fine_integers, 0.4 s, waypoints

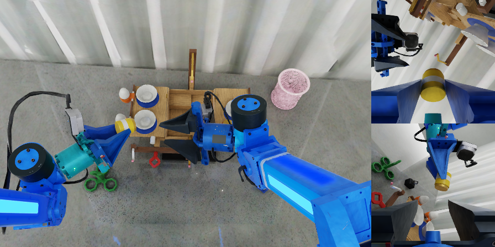R 398 41 208, 17 95 -25, 41 16 90, 48. L 406 138 207, 61 -79 -4, 66 54 -52, 33. Camera 145 4 802, 42 0 -91, 1 -100 1
39780,4144,20793,-6625,-22996,-18401,4838,40563,13757,20668,3134,17054,-11085,3337

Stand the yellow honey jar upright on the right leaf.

41113,9457,21731,-5782,-18603,-18298,4924,40316,13459,21520,3150,16601,-11232,0
